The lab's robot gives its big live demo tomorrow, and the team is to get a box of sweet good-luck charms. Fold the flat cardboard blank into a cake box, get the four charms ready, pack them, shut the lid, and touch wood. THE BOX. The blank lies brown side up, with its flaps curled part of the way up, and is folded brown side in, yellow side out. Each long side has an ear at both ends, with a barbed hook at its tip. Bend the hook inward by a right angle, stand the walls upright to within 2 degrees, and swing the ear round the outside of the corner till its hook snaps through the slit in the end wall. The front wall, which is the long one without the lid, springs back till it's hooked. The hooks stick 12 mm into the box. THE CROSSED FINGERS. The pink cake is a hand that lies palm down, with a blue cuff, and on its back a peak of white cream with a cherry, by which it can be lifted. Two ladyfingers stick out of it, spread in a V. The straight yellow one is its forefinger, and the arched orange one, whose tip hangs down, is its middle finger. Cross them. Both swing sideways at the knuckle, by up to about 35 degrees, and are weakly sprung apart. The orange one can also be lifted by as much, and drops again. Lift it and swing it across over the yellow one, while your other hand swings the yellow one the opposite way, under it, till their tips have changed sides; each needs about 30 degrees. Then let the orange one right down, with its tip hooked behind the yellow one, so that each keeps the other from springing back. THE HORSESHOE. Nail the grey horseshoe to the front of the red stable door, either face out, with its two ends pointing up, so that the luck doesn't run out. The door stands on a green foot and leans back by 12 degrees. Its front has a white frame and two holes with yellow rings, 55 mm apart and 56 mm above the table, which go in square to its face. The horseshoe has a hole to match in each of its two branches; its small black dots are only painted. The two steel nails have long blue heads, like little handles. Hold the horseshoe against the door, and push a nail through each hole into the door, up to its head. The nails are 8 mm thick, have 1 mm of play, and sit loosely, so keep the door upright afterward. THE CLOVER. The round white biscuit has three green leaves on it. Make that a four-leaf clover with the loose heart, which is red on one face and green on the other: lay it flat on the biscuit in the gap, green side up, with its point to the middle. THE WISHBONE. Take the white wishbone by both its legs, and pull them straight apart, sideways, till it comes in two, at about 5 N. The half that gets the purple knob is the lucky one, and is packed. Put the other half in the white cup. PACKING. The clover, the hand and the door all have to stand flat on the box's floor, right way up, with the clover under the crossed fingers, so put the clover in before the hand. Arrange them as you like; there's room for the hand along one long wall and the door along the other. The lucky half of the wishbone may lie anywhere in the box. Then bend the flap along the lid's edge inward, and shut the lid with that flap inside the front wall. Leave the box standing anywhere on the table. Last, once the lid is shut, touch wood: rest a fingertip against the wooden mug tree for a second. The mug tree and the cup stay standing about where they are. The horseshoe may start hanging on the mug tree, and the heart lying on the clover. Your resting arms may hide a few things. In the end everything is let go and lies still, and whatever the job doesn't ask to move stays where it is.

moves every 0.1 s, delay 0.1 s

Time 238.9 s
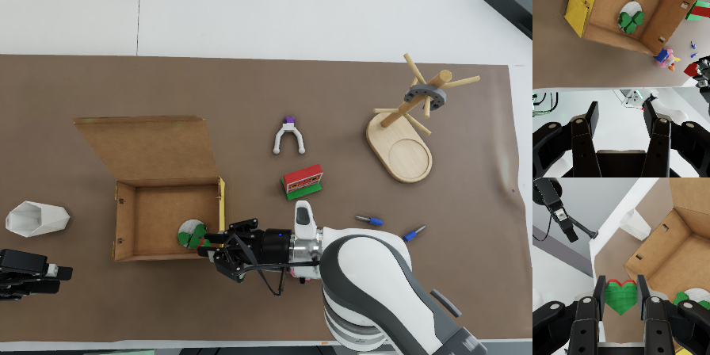C581 R471635236404527504523573564031e587556149 L413628221566572480571448547055e395556121

R492504507499503484490 L455500489504499522500
R490504509499503483490 L454500488505498523500
R489506510499503482490 L451500487506499524500
R490506512499503484490 L456501488505499522500
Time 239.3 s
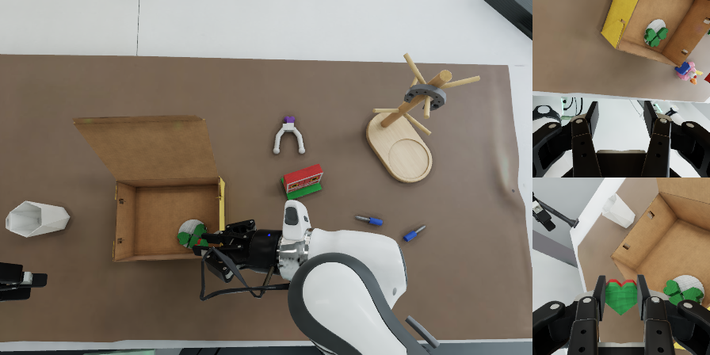C581 R469637236410542505536570561031e586556148 L401628219552584483580459544055e397557116

R487508513500504483490 L454501486506499522500
R486511515500504482490 L451503485506499523500
R486510515500504484490 L455503485506499521500
R484509516500504483490 L453502484506500522500
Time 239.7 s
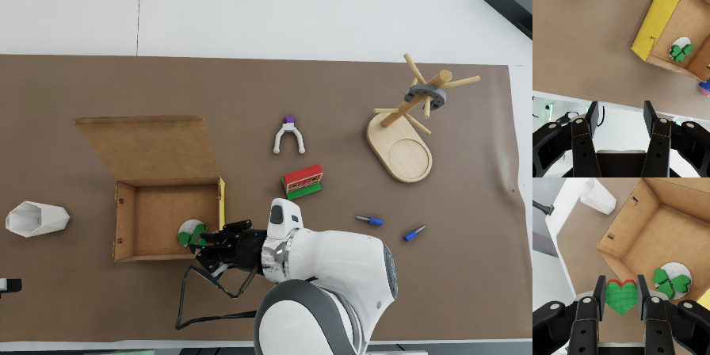C581 R467640236418557505549565558031e584556148 L389629216537592488586471543055e399558110

R485509517500504482490 L450502483507500523500
R486507517500504485490 L455501485506501521500
R484506517500505485490 L453500484507501522500
R484508517501504483490 L450500484507501524500
